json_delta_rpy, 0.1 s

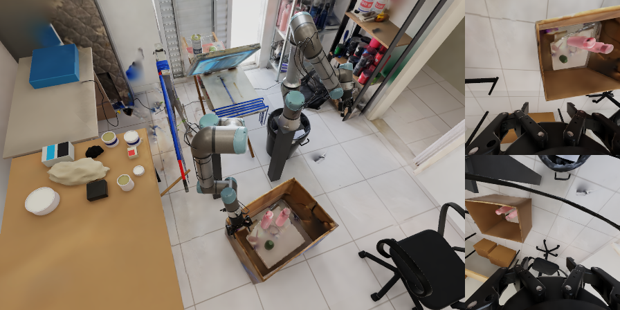R -128 -621 89, -58 2 -81, 30 -92 -23, 87. L -573 276 -132, -46 -11 -88, 9 -99 8, 88. Camera -933 462 1247, 53 -19 -82, -33 -94 0

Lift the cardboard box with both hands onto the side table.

{"left": {"position": {"x": 0.8, "y": -3.4, "z": -25.4}, "rotation": {"roll": 0.5, "pitch": 1.2, "yaw": 0.9}}}
